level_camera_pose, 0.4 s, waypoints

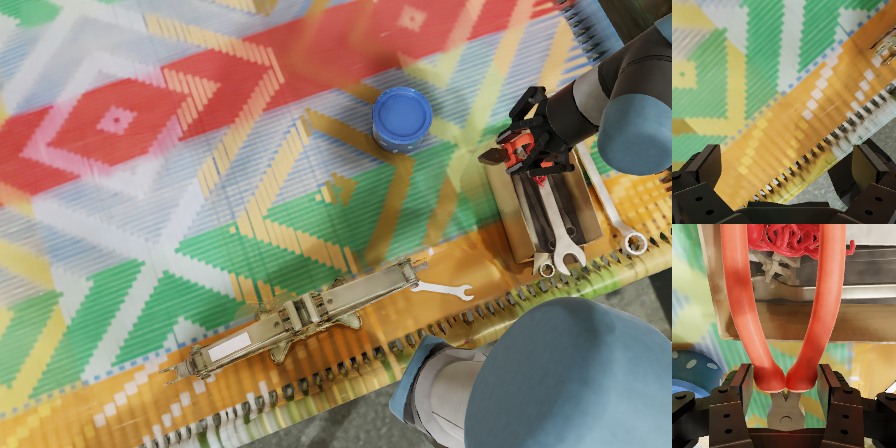R 274 754 303, -39 92 -9, 24 1 -97, 42. L -411 583 -39, 2 100 -1, 94 -2 -35, 85. Camera 888, 0 97 24, 100 0 0
R568689326461592491524501403042 L397646240502600499594498465085

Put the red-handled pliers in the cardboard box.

R569693326460591491523500403002
